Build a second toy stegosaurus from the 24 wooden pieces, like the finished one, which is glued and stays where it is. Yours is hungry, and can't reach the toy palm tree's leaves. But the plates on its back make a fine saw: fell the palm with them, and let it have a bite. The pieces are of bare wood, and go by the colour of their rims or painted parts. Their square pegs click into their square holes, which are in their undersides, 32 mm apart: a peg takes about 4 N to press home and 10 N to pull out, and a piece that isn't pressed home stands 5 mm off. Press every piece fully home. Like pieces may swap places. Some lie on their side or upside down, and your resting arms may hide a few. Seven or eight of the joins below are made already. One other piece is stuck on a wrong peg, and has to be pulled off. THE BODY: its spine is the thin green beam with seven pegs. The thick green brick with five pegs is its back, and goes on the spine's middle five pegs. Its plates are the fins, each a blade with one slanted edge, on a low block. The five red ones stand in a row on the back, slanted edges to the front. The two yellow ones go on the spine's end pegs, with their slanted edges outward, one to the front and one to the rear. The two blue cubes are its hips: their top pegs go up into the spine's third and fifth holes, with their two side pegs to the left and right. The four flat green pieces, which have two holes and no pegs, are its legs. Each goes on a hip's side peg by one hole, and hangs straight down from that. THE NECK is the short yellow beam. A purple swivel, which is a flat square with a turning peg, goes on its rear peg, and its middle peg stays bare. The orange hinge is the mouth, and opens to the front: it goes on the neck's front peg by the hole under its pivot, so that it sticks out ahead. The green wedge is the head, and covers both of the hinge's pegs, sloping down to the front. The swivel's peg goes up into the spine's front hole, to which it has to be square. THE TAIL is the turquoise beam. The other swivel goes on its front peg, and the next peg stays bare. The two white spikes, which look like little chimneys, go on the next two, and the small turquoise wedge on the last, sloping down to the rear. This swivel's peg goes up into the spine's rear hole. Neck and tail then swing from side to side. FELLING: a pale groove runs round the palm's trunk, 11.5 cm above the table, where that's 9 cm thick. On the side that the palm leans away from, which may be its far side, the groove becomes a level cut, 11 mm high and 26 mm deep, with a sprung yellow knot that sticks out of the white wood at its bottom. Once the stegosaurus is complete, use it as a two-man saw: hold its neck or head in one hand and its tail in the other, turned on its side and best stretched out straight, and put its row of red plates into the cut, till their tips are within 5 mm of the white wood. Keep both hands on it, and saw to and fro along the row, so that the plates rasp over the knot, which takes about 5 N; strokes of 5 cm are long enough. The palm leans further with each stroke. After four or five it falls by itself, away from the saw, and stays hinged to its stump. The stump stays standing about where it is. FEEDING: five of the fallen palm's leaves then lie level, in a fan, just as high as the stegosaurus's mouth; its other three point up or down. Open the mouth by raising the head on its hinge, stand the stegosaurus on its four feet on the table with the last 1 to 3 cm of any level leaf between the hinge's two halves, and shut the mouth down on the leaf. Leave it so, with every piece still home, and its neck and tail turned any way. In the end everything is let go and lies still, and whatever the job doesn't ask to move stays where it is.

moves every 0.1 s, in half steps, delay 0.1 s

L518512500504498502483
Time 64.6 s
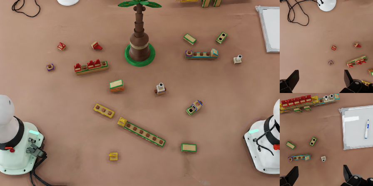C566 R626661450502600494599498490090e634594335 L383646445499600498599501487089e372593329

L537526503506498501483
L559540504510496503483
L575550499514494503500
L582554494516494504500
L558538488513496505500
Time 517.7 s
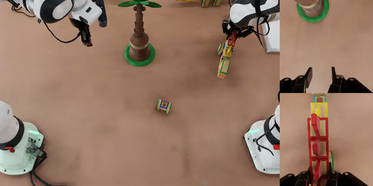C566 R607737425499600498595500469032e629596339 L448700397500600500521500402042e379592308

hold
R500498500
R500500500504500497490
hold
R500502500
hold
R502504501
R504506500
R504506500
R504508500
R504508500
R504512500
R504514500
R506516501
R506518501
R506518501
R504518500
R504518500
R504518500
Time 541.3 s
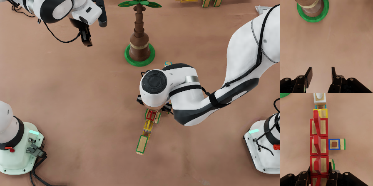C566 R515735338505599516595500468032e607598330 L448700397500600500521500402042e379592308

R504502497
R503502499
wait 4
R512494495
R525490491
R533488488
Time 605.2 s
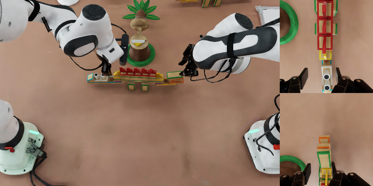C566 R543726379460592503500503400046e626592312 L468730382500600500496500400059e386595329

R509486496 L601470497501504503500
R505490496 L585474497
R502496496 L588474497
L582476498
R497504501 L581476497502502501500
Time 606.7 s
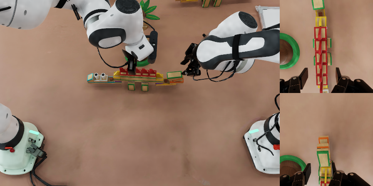C566 R544724378460592503500503400046e628592308 L493721377501600498493498400059e393600341

R496504503 L529492509
R496504503 L524494510
R496502503 L519496510
R496500503 L517496511
R496500503 L515496510
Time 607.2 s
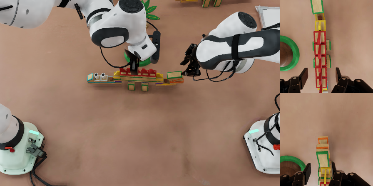C566 R544724378461592503500503400046e628592309 L495720377501600498493498400059e394601342

L514496507
L511498506
L505500503
hold
hold
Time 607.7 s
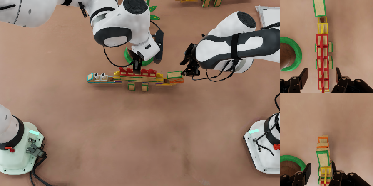C566 R543724378460592503500503400046e628592309 L497720378500600500493500400059e395602343

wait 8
L496510500
L495522502501498498500
L495542502
L497560501
L501572498
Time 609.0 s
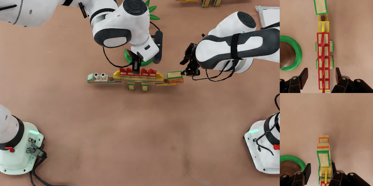C566 R544724378460592503500503400046e628592309 L496722379499600501494501400059e395602344

L505574496
L507560495
L509550496
L508542497
L508536497
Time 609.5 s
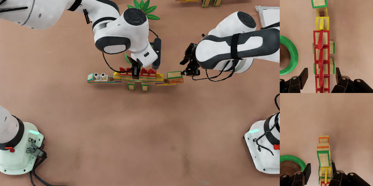C566 R544724378460592503500503400046e628592309 L496732379499600500494500400059e398605349

L508530497
L508528497
L508526497
L507528499
L505522498
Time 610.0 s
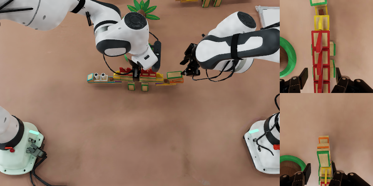C566 R544724378461592503500503400046e628592309 L496737379499600500494500400059e399607351

L505520498
L506518497
L508514497
L506512497
L506510497
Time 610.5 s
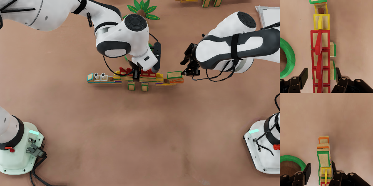C566 R544724378461592503500503400046e628592309 L496739379499600500494500400059e400608352

L507508499
L507508499
L507508499
L504508497
L502506496
L499504497
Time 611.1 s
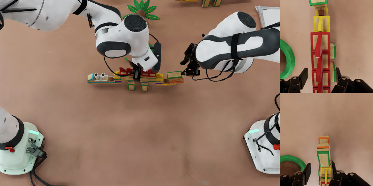C566 R544724378460592503500503400046e628592309 L497739379500600500494500400059e400608352

hold
hold
hold
L499498502500500500460
L499498502500500500460
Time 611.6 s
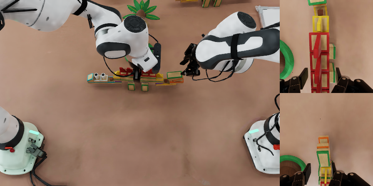C566 R544724378460592503500503400046e628592309 L497740378501600500494500400059e400609353

L499498502500500500460
L499498502500500500460
L499498502500500500468
L499498502500500500468
L499498502500500500468
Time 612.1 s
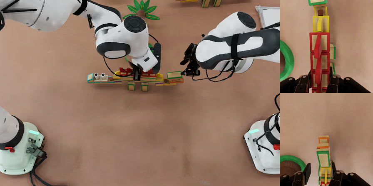C566 R544724378460592503500503400046e628592309 L497740378501600500494500400032e400609352

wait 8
R511500501500498496500 L499484502
R520500504500496491500 L499470502
R540500505501490480500 L485444503
R557500508502488471500 L472418506
R558498506500490470500 L468408501500498500490
R562494503500492470500 L442410499
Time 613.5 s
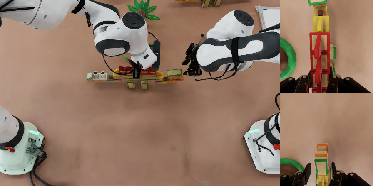C566 R548726379469595502507504400046e627592309 L496735380502600499495499400032e397606350

R562490503502492471500 L419422496502498501490
R563490504502492471500 L401434495
R554488504501494476500 L412450494
R554490504501494476500 L412454496504498502490
R558490506502494471500 L413458497
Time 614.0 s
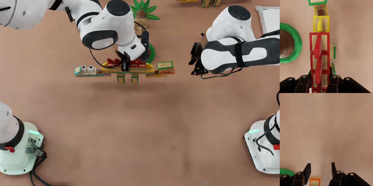C566 R555726379481598500513503401046e627592306 L484727382501600499497499400032e390599340

R564490507501492469500 L409456497503496499490
R553488507501496473500 L426462499
R545486510502496479500 L421462504
R537484511503498481500 L418462504505498498490
R537486511503498481500 L410462507504496497490
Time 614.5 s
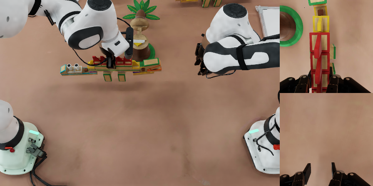C566 R562727379492600499519501402046e627592304 L470723383500600498500498400032e386594326

R534486509502500483500 L425464510
R527484510503502486500 L420464514505498498490
R522484509502502488500 L417466515504498497490
R520484509503502490500 L410466516502498496490
R520484509503502490500 L428468512
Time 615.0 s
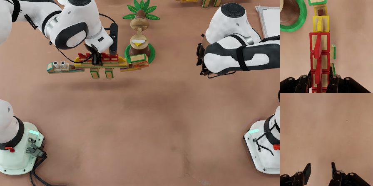C566 R564727379496600499521500402046e627592304 L455721386500600499502499400032e383592314

R520484509503504490500 L427468518502498496490
R518486509502504492500 L429470523502496496490
R511490506 L424470532
R505494503 L440472525
L445476536499498497490
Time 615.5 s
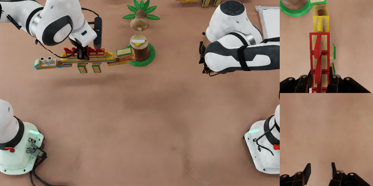C566 R566725380500600500519500402046e626593302 L441719392500600501505501400032e380592308

L451478546499498497490
L449482562499496497490
L460482554
L467486566
L477490578498502499490
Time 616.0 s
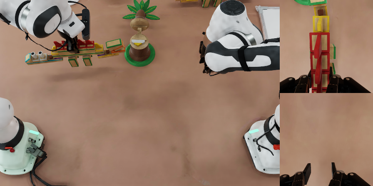C566 R567725380500600500519500402046e627593301 L429718401500600501509501400032e380592311

L480496593496500498490
L491500581
L492506588496500495490
L492510593
L491510604497502496490
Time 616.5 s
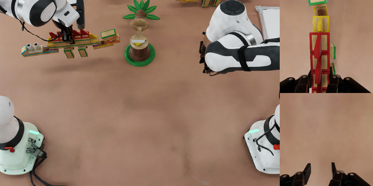C566 R567725380500600500519500402046e627593301 L423718414500600501512501401032e379592320

L494508588
L494510592497500496490
L495512595
L492514605499500497490
L496510588
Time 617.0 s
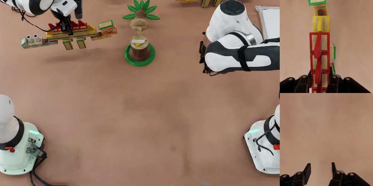C566 R567725380500600500519500402046e627593301 L419721428501600501513501401032e377594333

L497516591498498499490
L496522593498496499490
L492524600
L496520584
L498532576496496498490
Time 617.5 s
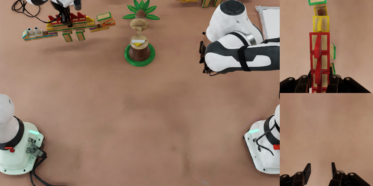C566 R567725380500600500519500402046e627593301 L416724441501600501514501401032e375598345

L502540564
L504542556
L506534548
L513530539499498502490
L520526531
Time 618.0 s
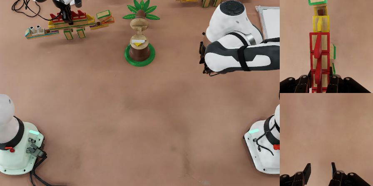C566 R567725380500600500519500402046e626593302 L414732449501600499515499401032e374603355

L524522524
L525516520
L524512519503500504490
L524510519
L525510520
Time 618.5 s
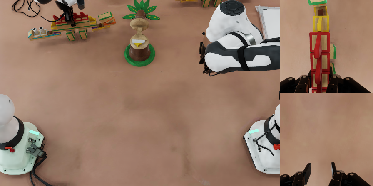C566 R567725380500600500519499402046e626593302 L416737451500600499516499401032e374606359

L525508520501500503490
L524508519
L519504519
L516502517
L511500517
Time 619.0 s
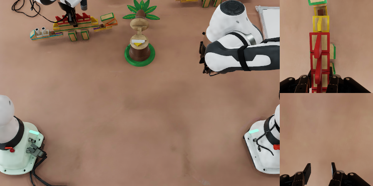C566 R567725380500600500519500402046e626593302 L418739451500600499516499401032e375608361

L512498515
L511496513
L508498506
hold
hold
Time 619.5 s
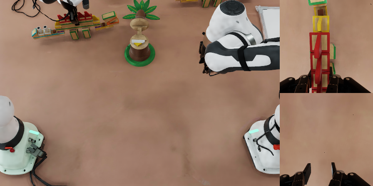C566 R566725380500600500519500402046e626593302 L419738453499600500516500401032e375609362

L496500498
L496500498
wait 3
L507500499
L515502501
L522502505
L530502507
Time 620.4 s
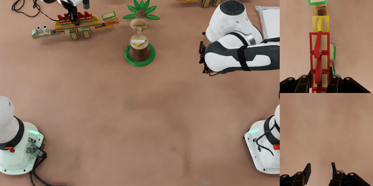C566 R566725380500600500519500402046e626593302 L420738453499600499516500401032e376609363

L534502509
L533502511
L533502511
L528502510
L522502509
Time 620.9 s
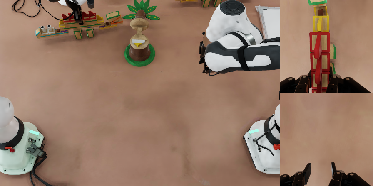C566 R566725380500600500519500402046e626593302 L425738455499600499516500401032e377610364

L520502509
L520502506
L520502506
L516504504499498497490
L513506505
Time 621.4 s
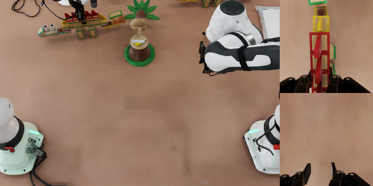C566 R566725380500600500519500402046e626593302 L428739456499600499516500401032e378612366

L512508504
L512508504500498496490
L510506503
L510502503
L510502503
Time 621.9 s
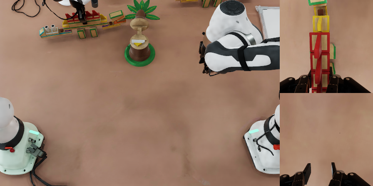C566 R566725380500600500519500402046e626593302 L428739456499600499517499401032e379612366

L510502503
L510502503
L510502503
L509502500
L507502499
L507502499
L506502497
L505502496
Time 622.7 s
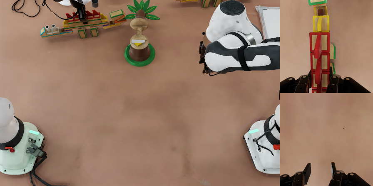C566 R566725380500600500519500402046e626593302 L429740457500600500517500401032e379613367

L505502496
L503502495
L502502496
L502502496
hold
hold
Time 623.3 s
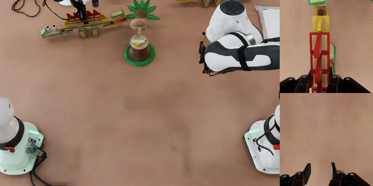C566 R566725380500600500519500402046e626593302 L430740457501600500517500402032e379613367

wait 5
L499502497500502500514
L499502497500502500510
L499502497500502500510
L496502498500502500506
L494502499
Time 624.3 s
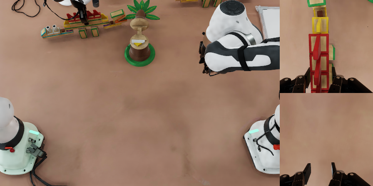C566 R566725380500600500519500402046e626593302 L431740456501600499517499402042e379613367

L491502500
L493502501
L494500499
L496500500
hold
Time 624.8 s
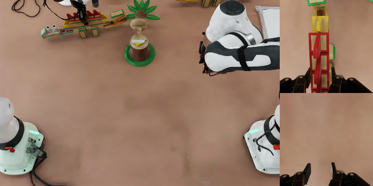C566 R566725380500600500519500402046e626593302 L430740456501600499517499401042e378613367

hold
L498488499
L498478499
L497452501
L497428501
L496406500
L496394495
L514406499500498500500
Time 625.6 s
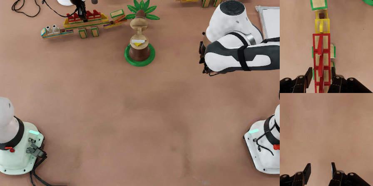C566 R566725380500600500519500402046e626593302 L430732457502600500517500401042e378610364

L535424503499496497500
L562456508501494494500
L579482512500492491500
L587498514500490491500
L600508521501488489508
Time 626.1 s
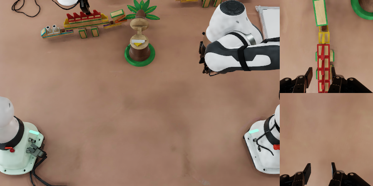C566 R566725380500600500519500402046e626593302 L438723458506600502518501402042e379609362

L608516530500486487508
L608516532500486487508
L602516534500488487500
L591514532502488488500
L582510530501488489500
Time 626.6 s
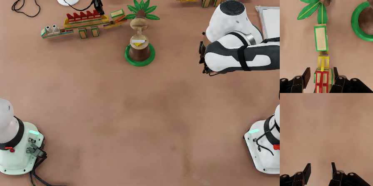C566 R566725380500600500519500402046e626593302 L453726461513599504522501402050e383613366

L570506526500490491500
L560504523499490493500
L546500520500492496500
L541500517500492496500
L537500515500492496500
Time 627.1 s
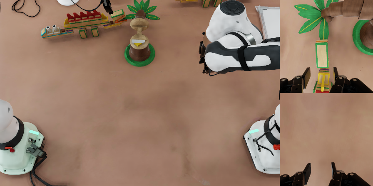C566 R566725380500600500519500402046e626593302 L463727463517598505525501403050e386617370

L535500514500492496500
L535500514499492497500
L538500513499494497500
L538500513499494497500
L532502512499494497500
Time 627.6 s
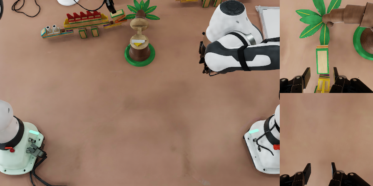C566 R566725380500600500519500402046e626593302 L466727464519598506526501403050e387619371

L526500511499494497500
L519500510498494499500
L518498509498494499500
L516498508498494499500
L517498507498494499500
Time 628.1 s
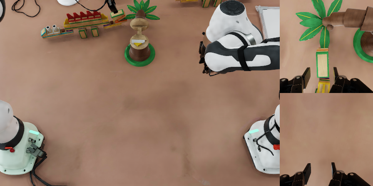C566 R566725380500600500519500402046e626593302 L468728465520598506526501404050e388620372

L515498506
L510500503
hold
hold
L494500499
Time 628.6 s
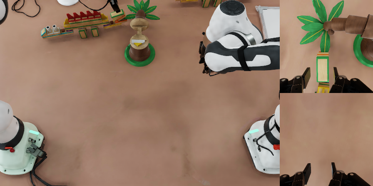C566 R566725380500600500519500402046e626593302 L470728466521598506528500404050e388621373

L494500499
L494500499
L496500500
L496498498
hold
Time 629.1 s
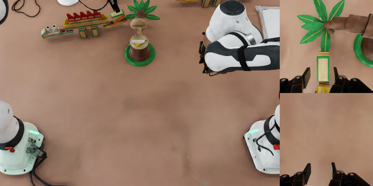C566 R566725380500600500519500402046e626593302 L470728466520598505529499404050e389621373

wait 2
L503510499500500504500
L504522500501500507500
L508538502501500507500
L512548507
L510550512
L509548516
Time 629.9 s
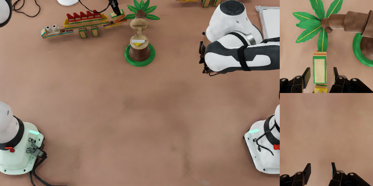C566 R566725380500600500519500402046e626593302 L471732464518598504529499404050e391622373

L507540522
L507532522
L507528522506502501500
L507526522506502501500
L507526522506502501500
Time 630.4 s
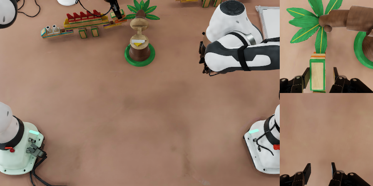C566 R566725380500600500519500402046e626593302 L472737464518598502529497404050e392626375

L505522521508502502500
L505520521508502502500
L504518518508502502500
L504514518508502502500
L503510520508500502500
